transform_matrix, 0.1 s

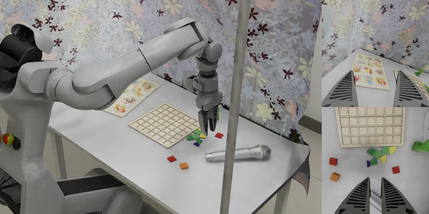R 560 -223 77, 1 -9 -100, 100 -4 1, 31. L 360 267 171, 93 2 -36, 14 -94 31, 119. Camera -683 -1147 1235, 60 57 -57, 69 -73 0
right matrix: 0.036 0.999 0.011 0.560 0.996 -0.035 -0.088 -0.223 -0.087 0.014 -0.996 0.077; gripper: 0.031
left matrix: 0.328 0.143 0.934 0.360 0.342 -0.940 0.023 0.267 0.881 0.311 -0.357 0.171; gripper: 0.119

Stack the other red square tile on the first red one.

right matrix: -0.054 0.999 0.011 0.588 0.993 0.054 -0.107 -0.221 -0.107 0.005 -0.994 0.058
